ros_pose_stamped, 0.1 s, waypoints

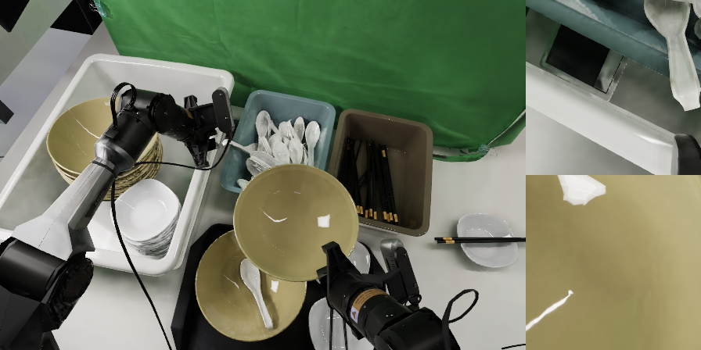R 286 -73 210, 43 36 -83, -65 -51 -56, 4. L 513 206 177, 42 -19 -89, -85 -42 -31, 25. Camera 143 -7 774, 46 13 -88, 25 -97 -1
right_pose: {position: {x: 0.2863, y: -0.0727, z: 0.2096}, orientation: {x: -0.862, y: 0.414, z: -0.122, w: 0.267}}
right_gripper: {position: 0.0037}
left_pose: {position: {x: 0.5130, y: 0.2059, z: 0.1768}, orientation: {x: -0.809, y: 0.537, z: -0.235, w: 0.037}}
left_gripper: {position: 0.0247}

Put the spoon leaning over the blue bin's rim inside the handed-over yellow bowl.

right_pose: {position: {x: 0.2863, y: -0.0727, z: 0.2096}, orientation: {x: -0.861, y: 0.414, z: -0.128, w: 0.266}}
right_gripper: {position: 0.0000}
left_pose: {position: {x: 0.5411, y: 0.1912, z: 0.1479}, orientation: {x: -0.807, y: 0.540, z: -0.236, w: 0.041}}
left_gripper: {position: 0.0264}
